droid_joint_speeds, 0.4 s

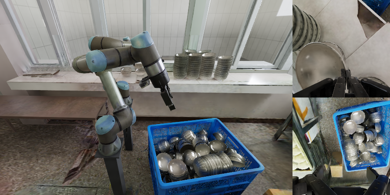R joints 44 -127 111 -95 -71 -40, 372 -343 288, 46 -1 -89, 3 100 0, 88. L joints 162 -101 109 -108 -102 -66, 62 729 159, 23 9 -97, -64 -74 -22, 5. Camera 269 -833 612, -3 86 -51, 100 3 0

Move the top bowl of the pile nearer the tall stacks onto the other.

[0.00, 0.00, 0.00, 0.00, 0.00, 0.00, 0.00, 0.72, -0.28, -0.02, 0.16, -0.03, 0.47, 1.00]
